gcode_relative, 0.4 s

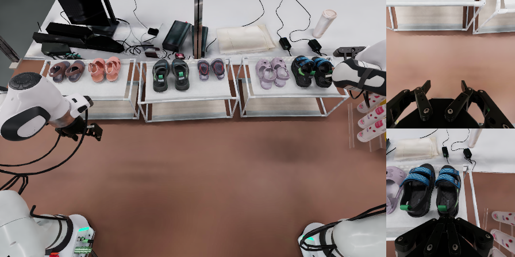R 684 -618 222, 40 0 -91, 5 -100 2, 0. L 335 438 253, 0 0 -100, 4 -100 0, 83. Camera 6 6 1012, 46 2 -89, 3 -100 0

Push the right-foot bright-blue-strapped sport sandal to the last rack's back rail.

T1 G91 G1 X0.4 Y0.3 Z-0.2 A0.0 B0.0 C0.2 S0.1
T2 G91 G1 X0.0 Y0.0 Z0.0 A0.0 B0.0 C0.0 S83.9
